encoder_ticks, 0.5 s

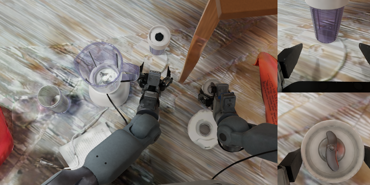R joints -43 42 -56 82 80 13 36, 380 -276 18, 62 -3 -79, -5 -100 0, 85. L joints 53 -83 30 -60 -30 -6 -32, 483 -69 68, 84 -23 -49, -27 -96 0, 91. Camera 140 31 1333, 19 -2 -98, -10 -99 0
1563,2528,1414,2984,2964,2198,2452,85,2650,1105,2390,1365,1706,1976,1687,91

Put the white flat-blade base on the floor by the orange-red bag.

1559,2531,1415,2983,2963,2204,2456,101,2640,1096,2389,1385,1702,1971,1694,90
